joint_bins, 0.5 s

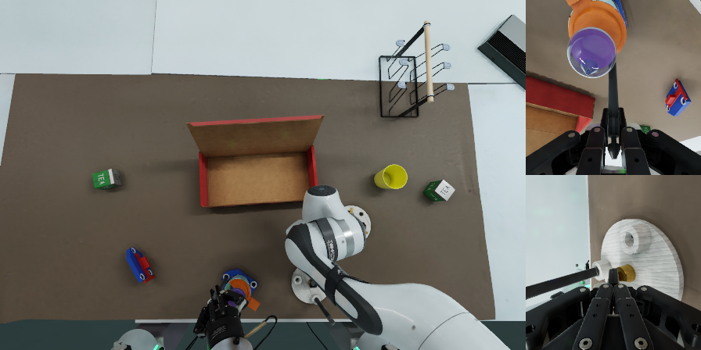R joints 18 16 11 -126 17 93 -72, 247 -167 34, -79 -5 -61, 61 3 -79, 0. L joints -56 -25 -13 -143 27 112 70, 265 107 193, 41 29 -87, -57 82 0, 13. Camera 458 11 882, 15 -2 -99, 1 -100 2

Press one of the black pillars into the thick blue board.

128 128 128 128 128 128 128 0 128 130 128 125 130 133 125 0
